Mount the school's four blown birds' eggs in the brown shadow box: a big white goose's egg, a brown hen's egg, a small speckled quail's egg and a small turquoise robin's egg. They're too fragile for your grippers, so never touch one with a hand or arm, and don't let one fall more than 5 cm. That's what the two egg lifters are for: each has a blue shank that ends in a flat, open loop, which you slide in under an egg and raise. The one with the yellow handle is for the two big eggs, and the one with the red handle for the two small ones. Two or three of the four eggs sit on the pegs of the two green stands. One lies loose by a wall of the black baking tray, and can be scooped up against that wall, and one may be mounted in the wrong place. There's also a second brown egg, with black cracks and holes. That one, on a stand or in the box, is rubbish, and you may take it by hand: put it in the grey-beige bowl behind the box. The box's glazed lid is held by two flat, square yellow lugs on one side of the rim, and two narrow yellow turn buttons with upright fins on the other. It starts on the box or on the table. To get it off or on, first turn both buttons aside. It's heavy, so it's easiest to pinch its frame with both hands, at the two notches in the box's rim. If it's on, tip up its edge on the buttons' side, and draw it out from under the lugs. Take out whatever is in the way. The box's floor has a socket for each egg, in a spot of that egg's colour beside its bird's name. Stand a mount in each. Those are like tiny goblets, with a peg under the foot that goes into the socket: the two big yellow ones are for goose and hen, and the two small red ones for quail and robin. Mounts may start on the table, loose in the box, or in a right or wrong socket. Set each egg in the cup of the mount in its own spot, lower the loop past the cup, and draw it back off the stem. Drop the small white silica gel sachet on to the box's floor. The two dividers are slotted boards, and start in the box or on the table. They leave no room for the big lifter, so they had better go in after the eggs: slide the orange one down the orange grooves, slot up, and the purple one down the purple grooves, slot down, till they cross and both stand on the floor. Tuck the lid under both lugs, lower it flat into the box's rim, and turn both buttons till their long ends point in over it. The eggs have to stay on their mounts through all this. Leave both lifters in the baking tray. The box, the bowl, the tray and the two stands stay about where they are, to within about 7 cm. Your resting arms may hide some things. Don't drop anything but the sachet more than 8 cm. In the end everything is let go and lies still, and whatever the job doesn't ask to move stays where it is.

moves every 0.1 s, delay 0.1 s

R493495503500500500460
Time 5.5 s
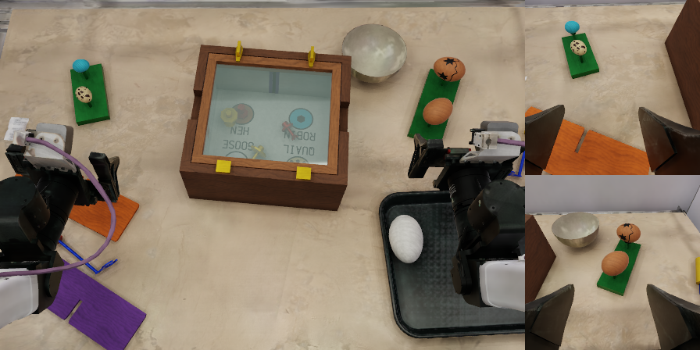C567 R574686349500510599600501500091 L428691343511527596599500489090

R485489507500500500460
R471477514499501500460
R460460523501502500471
R454446531503504501476
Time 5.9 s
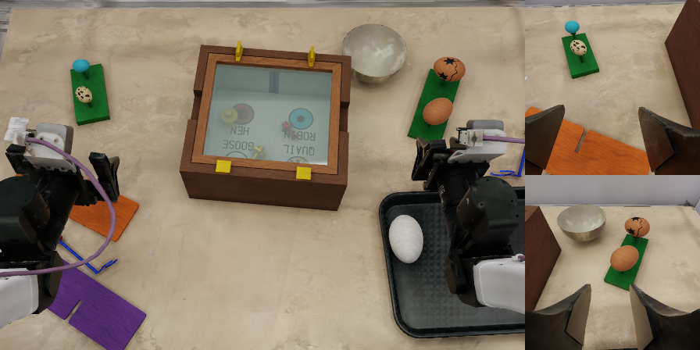C567 R568686349497514599600500503042 L428691343511527596599500489090

R453447531501506501488
R461462526498507501500
R467472522496508501500
R472480520495508500500
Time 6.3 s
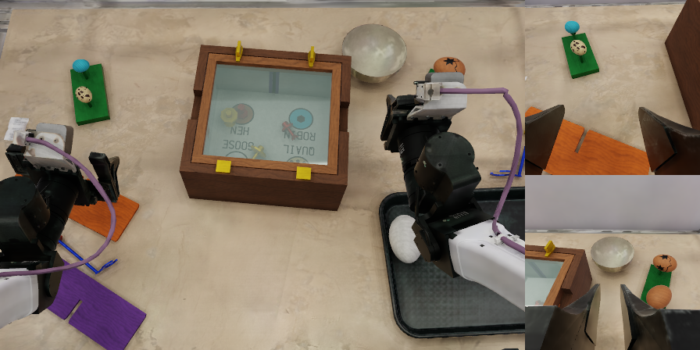C567 R551669358496509600600501504024 L428691343511527596599500489090

R482490515495507500500
R478490515497506500500
R474487516498505501500
R465482521499505501500
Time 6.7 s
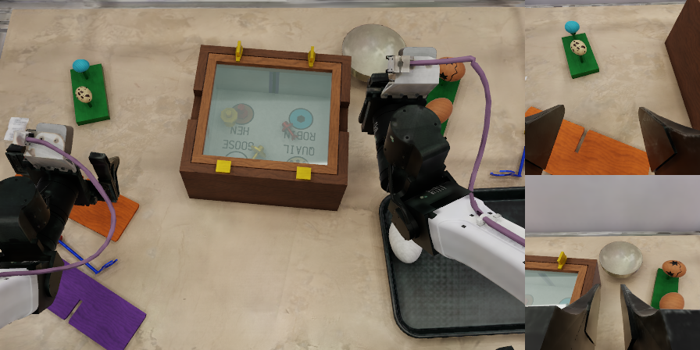C567 R543667363501514599600500499024 L428691343511527596599500489090

R472482516500504502500
R473484516500504502500
R472488517499505502500
R471488518499504501500
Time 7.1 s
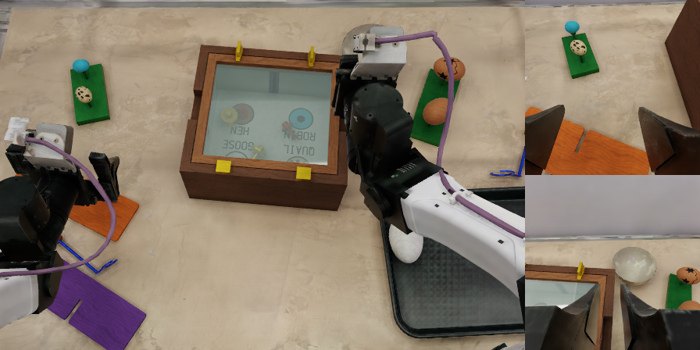C567 R534664368502515599600500498024 L428691343511527596599500489090

R465490518500503501500
R466493517499504501500
R463495520500505502500
R459498521499504502500
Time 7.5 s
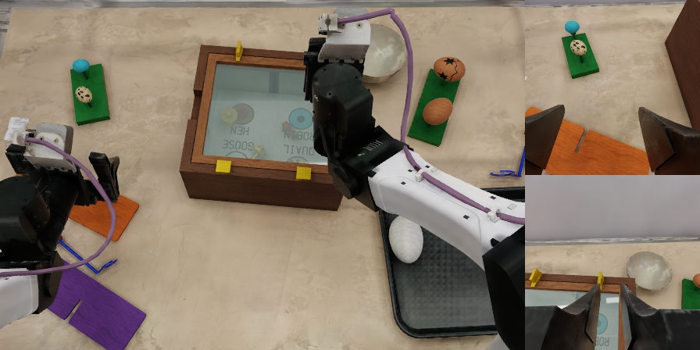C567 R523663374504516599600499497024 L428691343511527596599500489090

R459500520499504502500
R460503520499504502500
R461504520500505502500
R461506519499505501500
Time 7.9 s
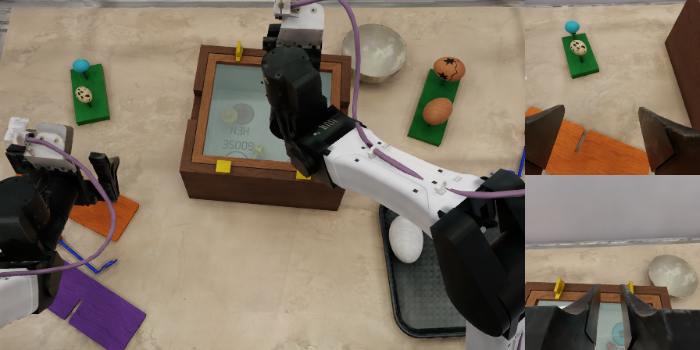C567 R510666380505518598600500495024 L428691343511527596599500489090

R473503513500504501500
R476502511500504501500
R480501509500504501500
R478498512501504502500
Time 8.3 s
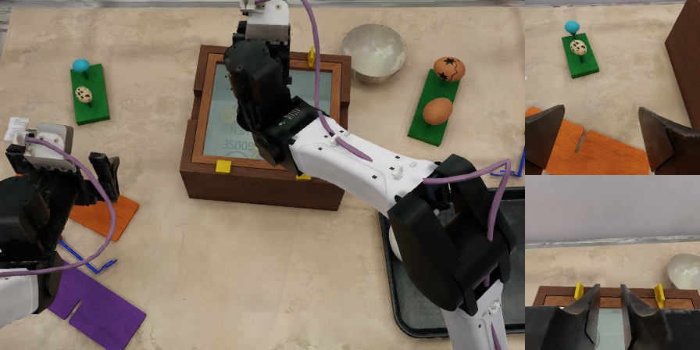C567 R501670385507519598600499493024 L428691343511527596599500489090

R478501510500503502500
R481502506
R486499504
R488497503
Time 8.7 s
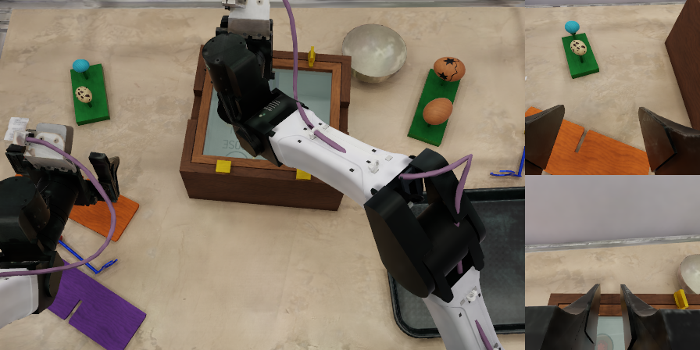C567 R495672388508520598600499492024 L428691343511527596599500489090

R489495503
R488495504
R488496504
R488497503
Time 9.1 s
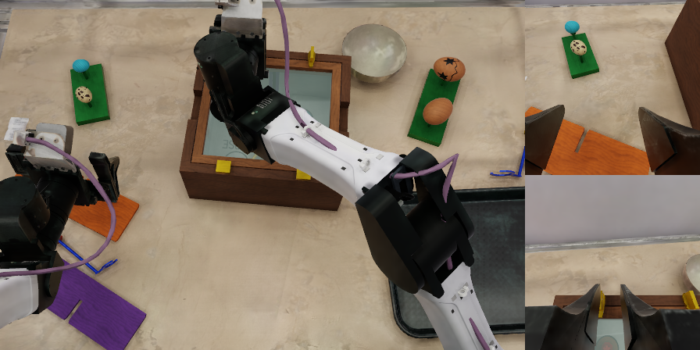C567 R492673389508520598600499492024 L428691343511527596599500489090

R489496502
R492494501
R494493500
R495491500
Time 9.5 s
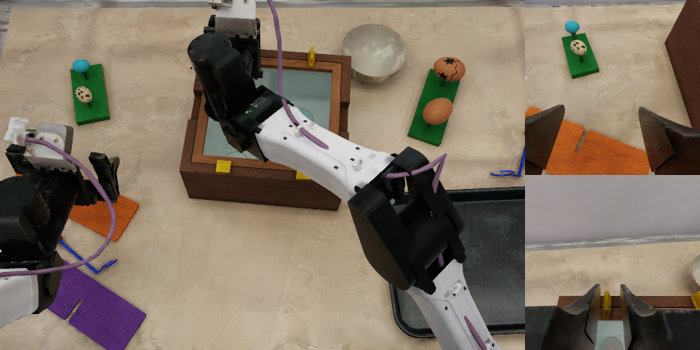C567 R491675390508520598600499492024 L428691343511527596599500489090

R496491500
R496492500
R497496499
hold
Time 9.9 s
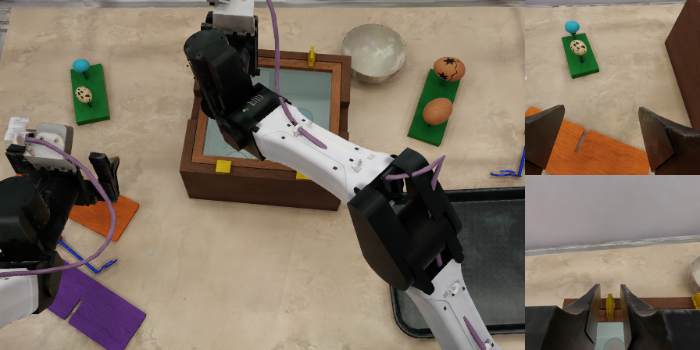C567 R490672390509519598600501491024 L428691343511527596599500489090

hold
R501502500
hold
hold
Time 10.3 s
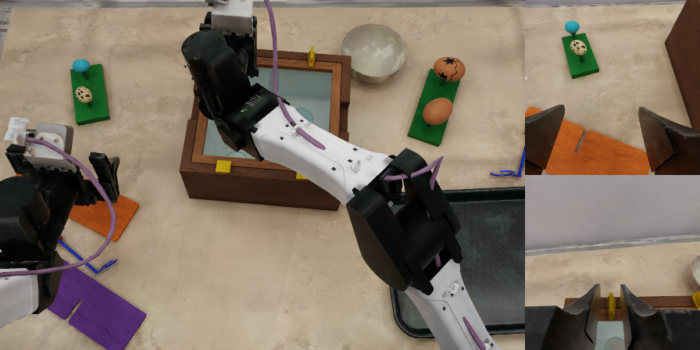C567 R489673390510519598600500490024 L428691343511527596599500489090

hold
R502504501
R503507502
R504510503
R504511503
R504514502
R504517502
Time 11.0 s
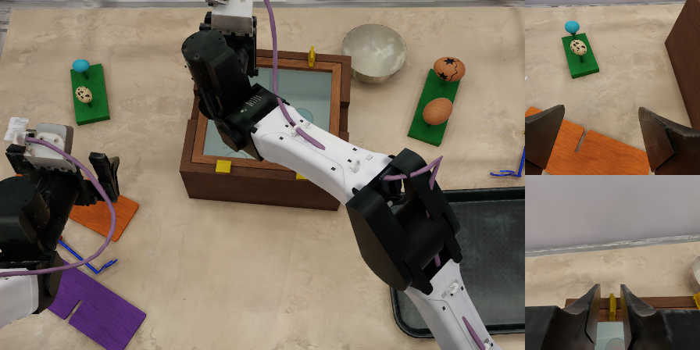C567 R489673390510519598600501490024 L428691343511527596599500489090

R505519502
R505520501
R505518501
R505515501
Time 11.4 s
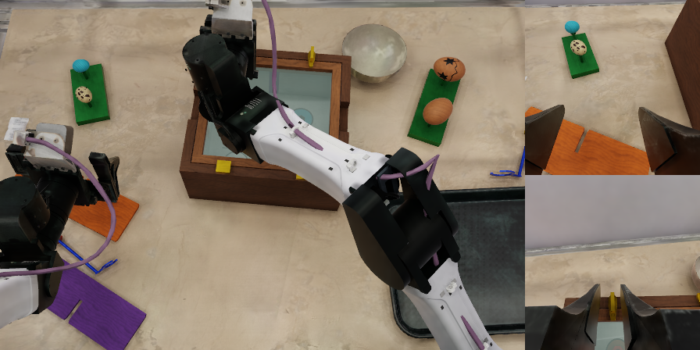C567 R489675390509518598599501490024 L428691343511527596599500489090

R505512501
R505511501
R505512501
R506512501
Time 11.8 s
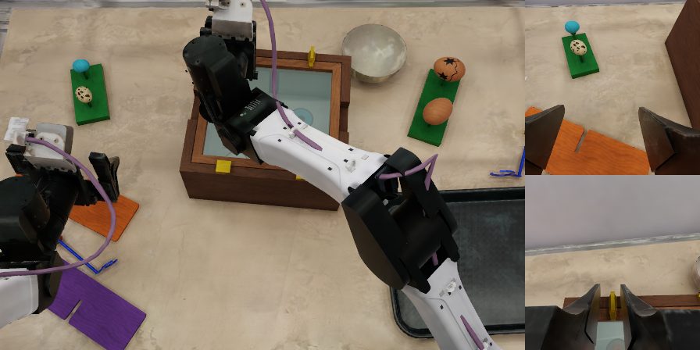C567 R489675390509518598599502490024 L428691343511527596599500489090

R504510501
R502506501
R501501501
hold
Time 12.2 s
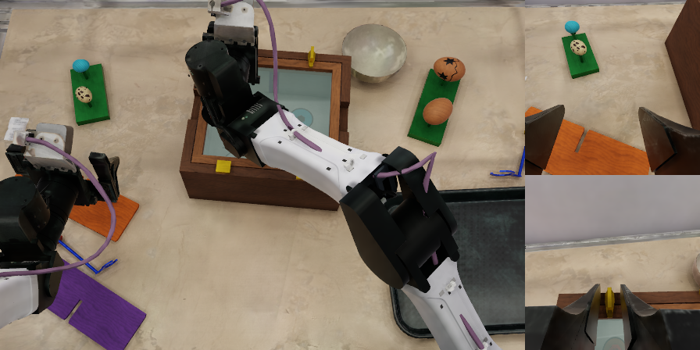C567 R490678390510519598599501490024 L428691343511527596599500489090

hold
hold
R499498500
R499498500
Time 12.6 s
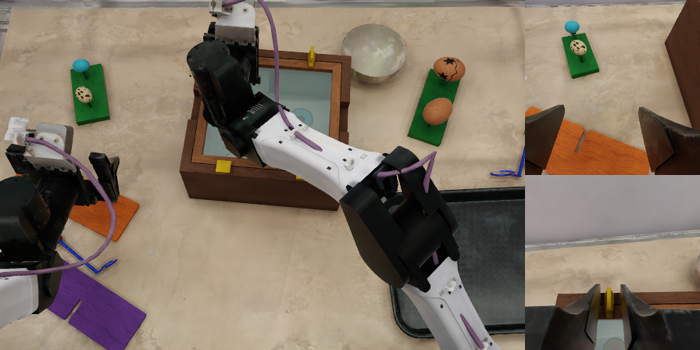C567 R490678390509519598600501490024 L428691343511527596599500489090

R500498500
R500498500
R500498500
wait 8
R500498500500500500482
R500498500500500500482
R500498500500500500488
hold
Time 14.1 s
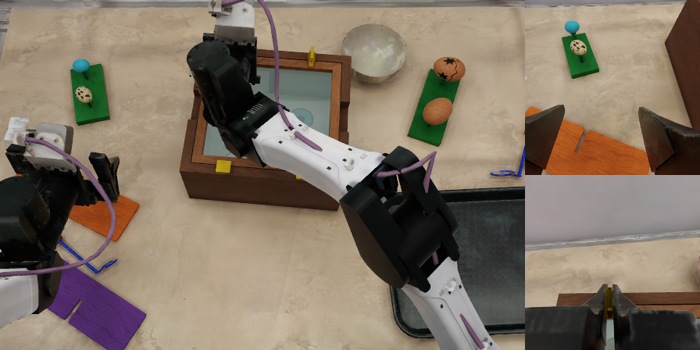C567 R490678390509519598600501491005 L428691343511527596599500489090

hold
hold
R501499500500500500507
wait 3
R502500499
R504501499499499499500
R504501499499497499500
R504501499499495499500
R504501499499493499500
R504501499499493499500
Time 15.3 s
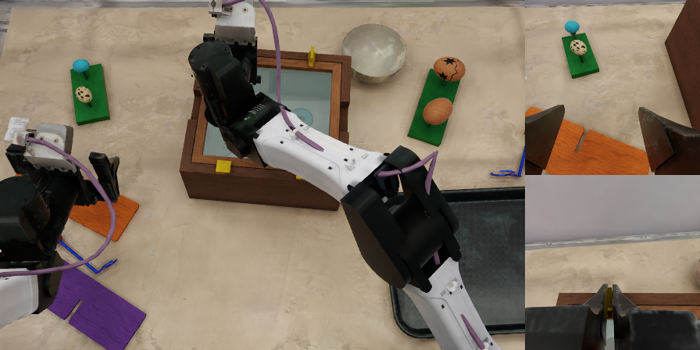C567 R490678390506519598600500493005 L428691343511527596599500489090

R505501499499492499500
R505501499499492499500
R505502499499490499500
R506502499499490499500
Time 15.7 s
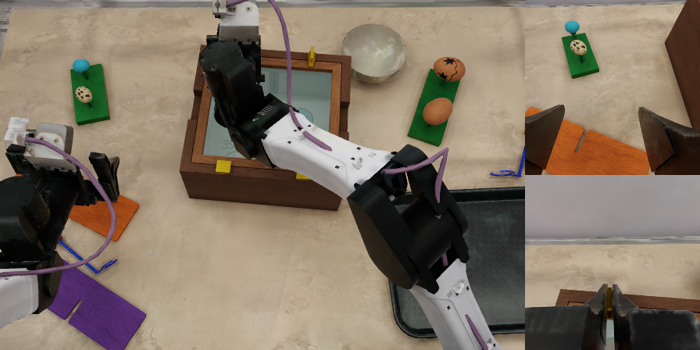C567 R489678390499519598600500501005 L428691343511527596599500489090

R506502500499489499500
R507502500499489499500
R507501500499488499500
R508501501499487499500
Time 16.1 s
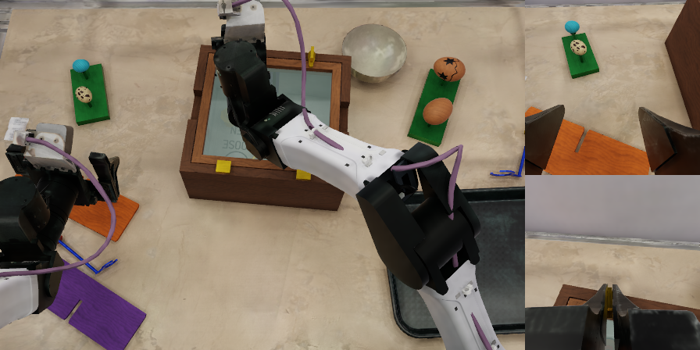C567 R489678390488519597599500513005 L428691343511527596599500489090

R508501501499486499500
R508501502500485499500
R508500502500484499500
R508500503500483499500
